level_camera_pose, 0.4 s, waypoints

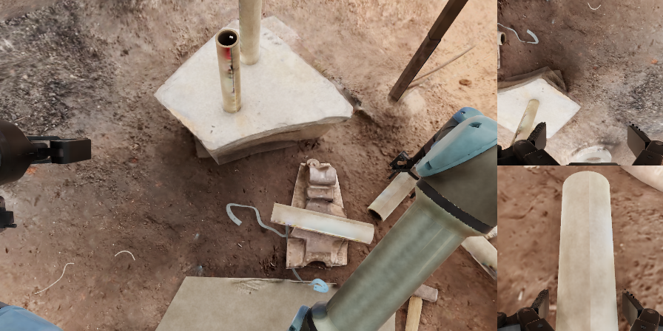R 484 1071 377, -23 95 -23, -70 0 72, 81. L -283 474 231, 1 87 50, -100 -1 3, 88. Camera 907, 0 92 38, 100 0 0
R621768344477595477430500572081 L429619308501587550400499503088

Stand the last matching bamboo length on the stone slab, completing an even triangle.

R621767344477595477430500571019
